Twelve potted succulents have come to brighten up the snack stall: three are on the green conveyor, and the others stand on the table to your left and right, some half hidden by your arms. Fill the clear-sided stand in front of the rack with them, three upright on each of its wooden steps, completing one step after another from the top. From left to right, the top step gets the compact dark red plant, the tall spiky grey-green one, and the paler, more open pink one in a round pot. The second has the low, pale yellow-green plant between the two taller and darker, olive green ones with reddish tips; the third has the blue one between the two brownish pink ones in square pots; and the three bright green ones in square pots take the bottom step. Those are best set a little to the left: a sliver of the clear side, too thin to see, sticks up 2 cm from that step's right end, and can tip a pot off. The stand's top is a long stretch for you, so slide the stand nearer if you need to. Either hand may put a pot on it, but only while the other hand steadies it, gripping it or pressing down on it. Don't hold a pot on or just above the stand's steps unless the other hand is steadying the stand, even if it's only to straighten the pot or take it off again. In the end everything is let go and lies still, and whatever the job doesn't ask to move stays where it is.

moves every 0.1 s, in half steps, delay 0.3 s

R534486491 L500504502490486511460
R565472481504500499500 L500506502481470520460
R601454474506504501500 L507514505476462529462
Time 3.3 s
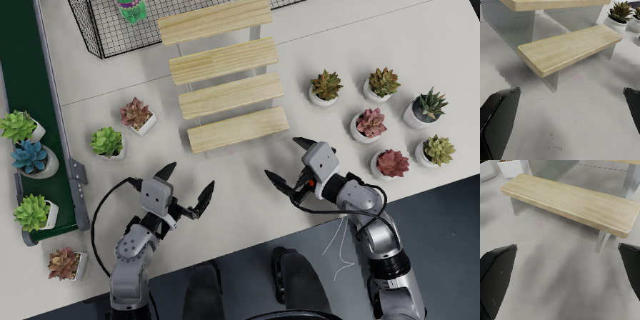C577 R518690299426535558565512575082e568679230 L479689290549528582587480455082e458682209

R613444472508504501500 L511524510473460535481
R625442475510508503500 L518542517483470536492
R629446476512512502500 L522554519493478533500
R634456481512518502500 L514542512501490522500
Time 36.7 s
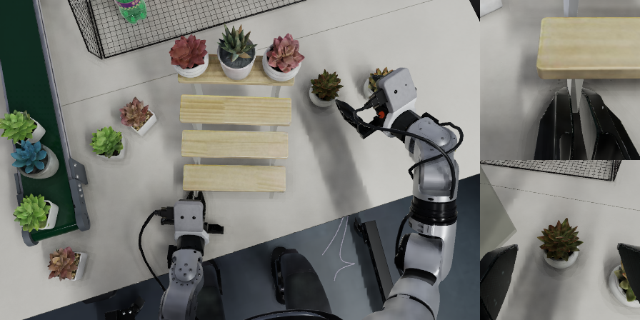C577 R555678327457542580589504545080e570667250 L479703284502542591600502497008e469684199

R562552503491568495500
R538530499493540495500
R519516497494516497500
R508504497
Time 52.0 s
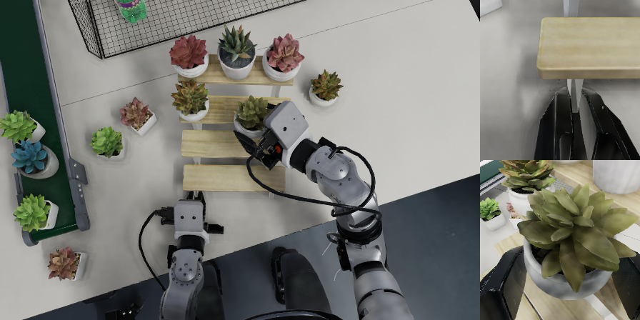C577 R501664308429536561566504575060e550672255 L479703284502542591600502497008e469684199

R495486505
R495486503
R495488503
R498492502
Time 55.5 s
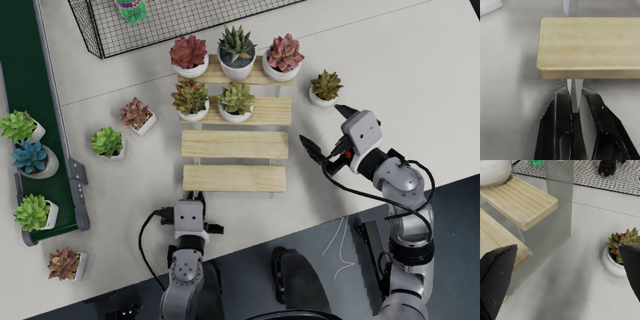C577 R535674311441535572578503563081e569675241 L479703284502542591600502497008e469684199

R529532538501528496500
R516514516500514498500
R510502503
R504498501
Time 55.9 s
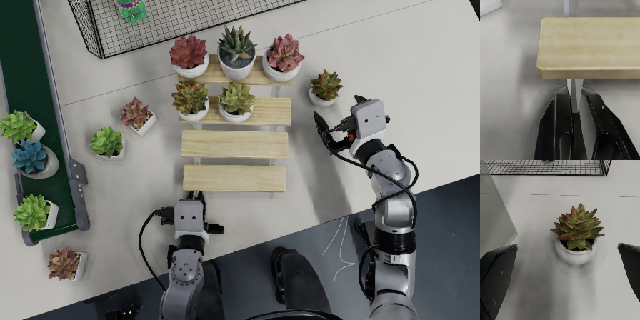C577 R545684322464536586593503537081e563678241 L479703284502542591600502497008e469684199

hold
hold
R497522522500504500500
R490544541500508498500
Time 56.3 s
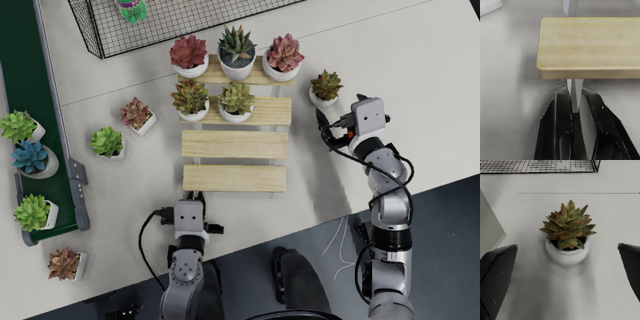C577 R546686324468537587594502534081e561678242 L479703284502542591600502497008e469684199

R484566556498508498500
R484572556498506498500
R487566551
R488560541498504498500
R490546529
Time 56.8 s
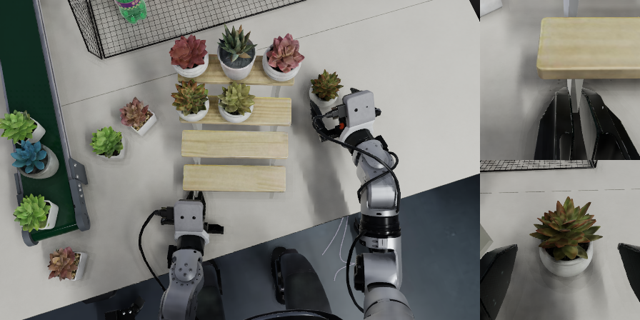C577 R544693331471537589595502530081e558677245 L479703284502542591600502497008e469684199

R491534519
R497518510500500500460
R497506504500498500460
R498498502502498500460
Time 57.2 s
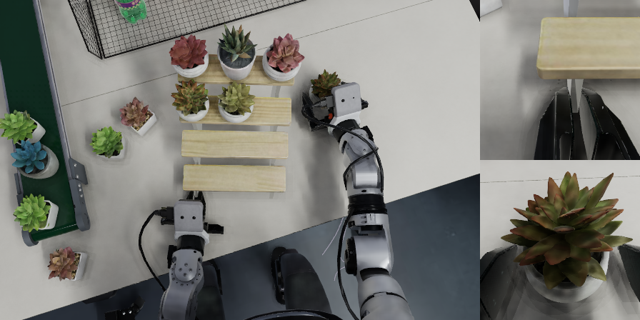C577 R542702338474538589596502527081e554673252 L479703284502542591600502497008e469684199

R498496502502500500460
R497496504502500500460
R497496504500500500460
R498496502
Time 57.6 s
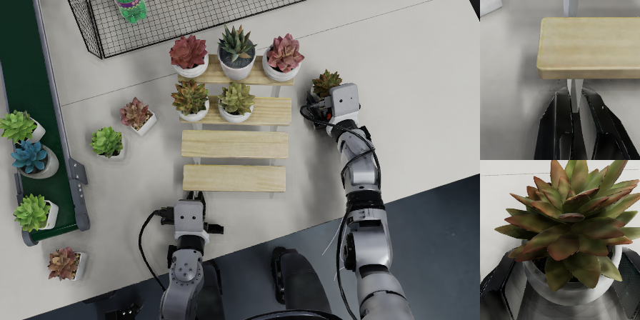C577 R542704338474538589596502528058e554672253 L479703284502542591600502497008e469684199

R498496502
R498496502
hold
hold
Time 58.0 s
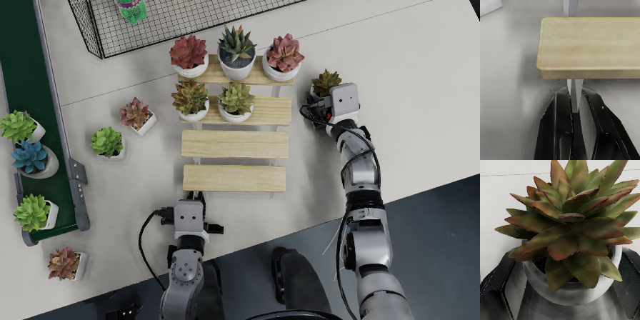C577 R542704338474538589596502528058e554672253 L479703284502542591600502497008e469684199

hold
R499472496502494500490
R497448492502490500490
R494408471502472500490
R491388450500456500490
R479378432500446500490
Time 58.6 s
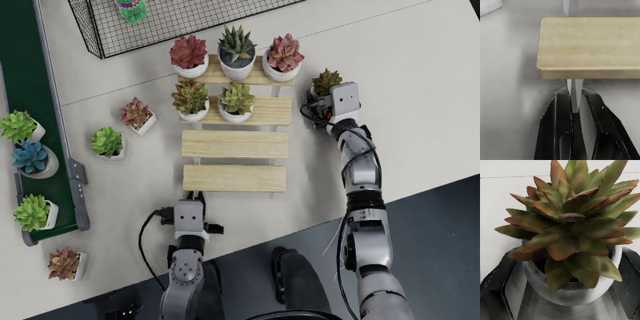C577 R542702338473538589596501529058e555672253 L479703284502542591600502497008e469684199

R463382422497444504490
R445398417497452506490
R439412417495460503490
R422434420497474504490
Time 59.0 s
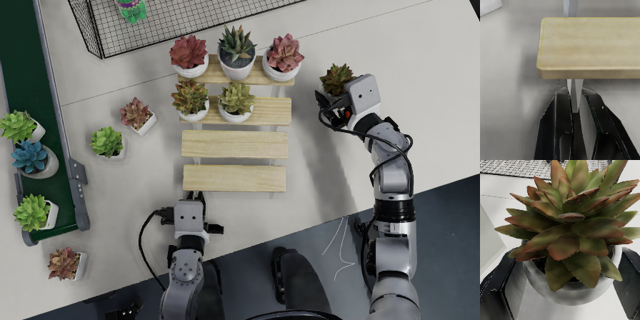C577 R541682331452537580586499551058e563671250 L479703284502542591600502497008e469684199

R418448426498484502490
R420468438497492504490
R438482455
R467498475
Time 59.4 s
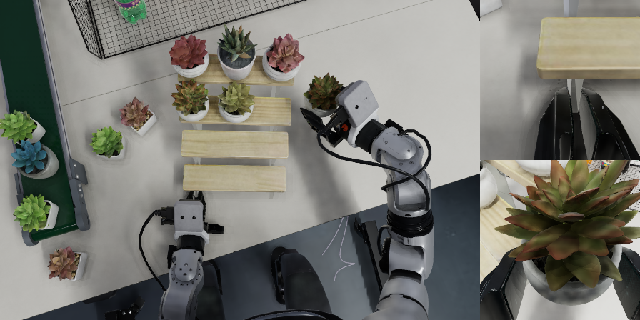C577 R529667317435536567572501570058e567669251 L479703284502542591600502497008e469684199

R491504491
R504506499
R504506501
R504504501
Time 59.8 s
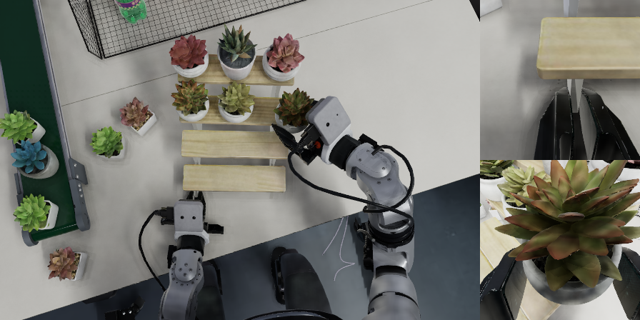C577 R518663310433536565569501572058e561670253 L479703284502542591600502497008e469684199

R504504501
R504504501
R504504501
R504502501
R502502500
hold
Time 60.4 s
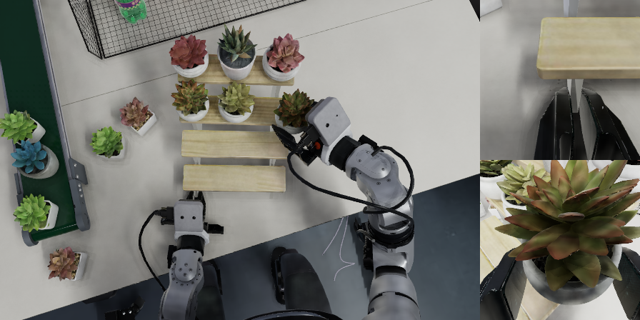C577 R518663310433536565570501572058e561670253 L479703284502542591600502497008e469684199

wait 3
R490504513
R480510525
R473518533
R473524535
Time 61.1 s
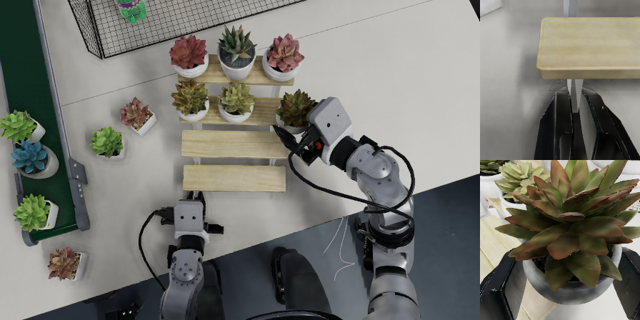C577 R519664310433537565570503571058e561671253 L479703284502542591600502497008e469684199

R480524525
R488522516
R495510507504500499521
R497504504502500498521
